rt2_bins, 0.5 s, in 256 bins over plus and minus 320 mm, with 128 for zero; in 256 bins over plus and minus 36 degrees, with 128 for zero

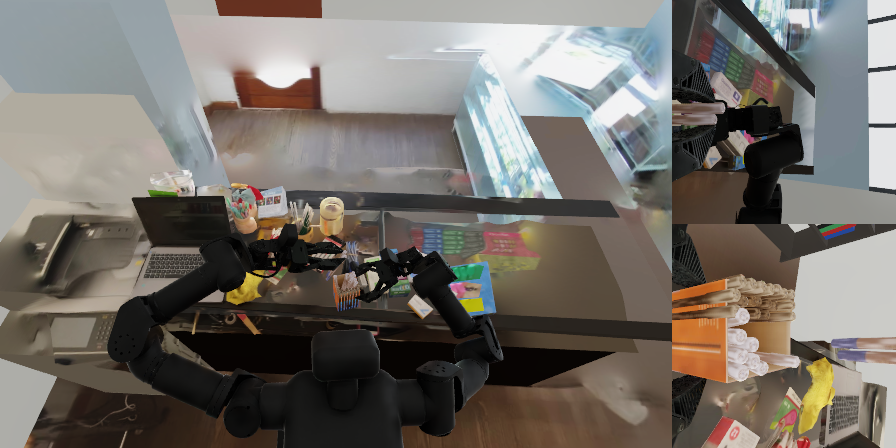R 386 -56 85, -18 83 -52, 98 20 -2, 72. L 393 -12 311, 18 -92 -34, -98 -19 -1, 21. Camera -115 34 1206, 57 -3 -82, -3 -100 2

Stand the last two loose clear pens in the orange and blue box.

0 128 128 128 128 128 128 81 128 121 122 88 126 134 213
